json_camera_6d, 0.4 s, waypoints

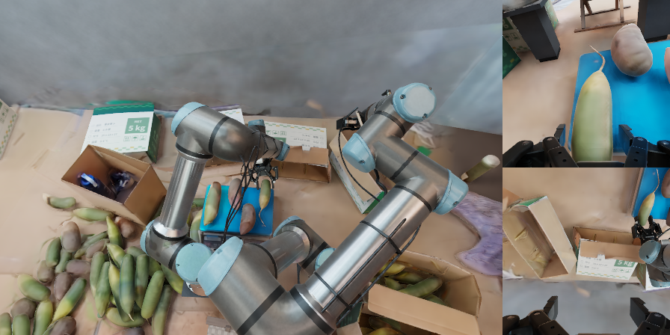R 323 -122 819, 2 1 100, -100 -1 2, 88. L 69 96 1275, 15 96 22, -97 10 22, 68. Camera 1272, -1 -51 -86
{"right": {"position": [0.323, -0.122, 0.819], "rotation": [-0.015, 1.000, -0.010, -1.000, -0.015, 0.019], "gripper": 0.088}, "left": {"position": [0.069, 0.096, 1.275], "rotation": [-0.188, 0.249, -0.950, -0.971, 0.098, 0.217], "gripper": 0.068}}

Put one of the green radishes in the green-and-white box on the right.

{"right": {"position": [0.323, -0.122, 0.819], "rotation": [-0.015, 1.000, -0.010, -1.000, -0.015, 0.019], "gripper": 0.088}, "left": {"position": [0.054, 0.056, 1.205], "rotation": [-0.142, 0.270, -0.952, -0.977, 0.119, 0.179], "gripper": 0.028}}
